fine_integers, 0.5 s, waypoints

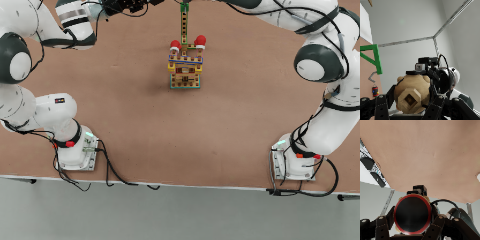R 463 169 466, 12 74 -66, -98 -2 -20, 66. L 463 163 469, 20 -95 23, -22 18 96, 66. Camera -307 -3 1138, 36 2 -93, 5 -100 -1
46263,16942,46620,-17592,15753,5728,6585,46330,16346,46948,13486,207,3212,6552

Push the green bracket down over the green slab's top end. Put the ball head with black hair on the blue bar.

46183,16772,46689,-17592,15753,5728,2581,46300,16319,46935,13477,208,3217,8874
